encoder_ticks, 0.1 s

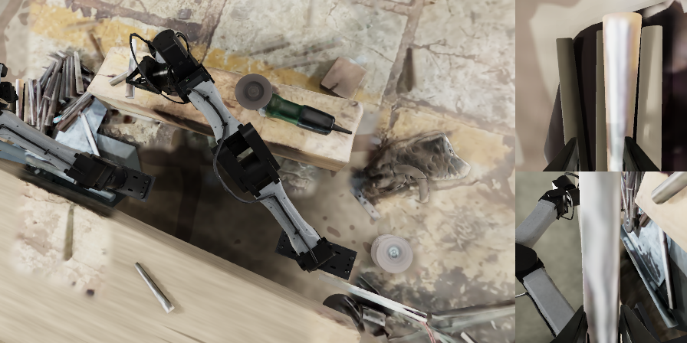R joints 55 149 124 -1 -53 71, 268 299 135, -33 90 -26, 6 -26 -96, 21. L joints 77 153 119 -38 -1 53, 122 865 -75, 6 31 -95, 42 -87 -26, 29. Camera 93 -202 872, 7 14 -99, 34 -93 -10
2668,3745,3458,2041,1446,2855,21,2929,3793,3406,1617,2041,2649,29

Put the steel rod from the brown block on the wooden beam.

2668,3745,3458,2041,1446,2855,0,2929,3823,3411,1621,2045,2648,34
